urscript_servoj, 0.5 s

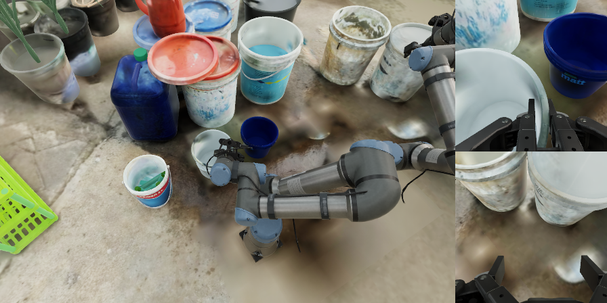R joints -114 -53 -112 -77 83 15, 240 -590 436, 37 -30 -88, -65 -76 -2, 87. L joints -36 -47 -152 -75 42 98, 363 241 175, 57 -48 -67, -68 -73 -4, 15. Camera -205 583 1249, 46 -26 -85, -50 -87 0
servoj([-1.9832, -0.9304, -1.9491, -1.3484, 1.4474, 0.2614]) # right
rq_move(2) # right
servoj([-0.6348, -0.8215, -2.6610, -1.3074, 0.7274, 1.7184]) # left
rq_move(213) # left

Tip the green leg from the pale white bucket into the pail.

rq_move(1) # right
servoj([-0.6430, -0.8373, -2.6619, -1.2887, 0.7330, 1.7055]) # left
rq_move(144) # left
